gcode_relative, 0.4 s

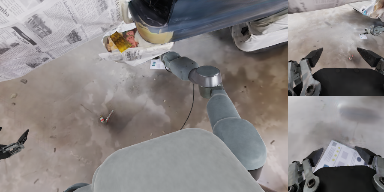R 676 -273 16, 60 3 -80, 5 -100 0, 101. L 297 457 523, 74 -31 -59, -38 -93 0, 101. Camera 109 8 1191, 23 -7 -97, -30 -95 0

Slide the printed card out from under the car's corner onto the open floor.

T1 G91 G1 X-0.6 Y-0.2 Z-9.3 A0.0 B0.0 C0.0 S101.4
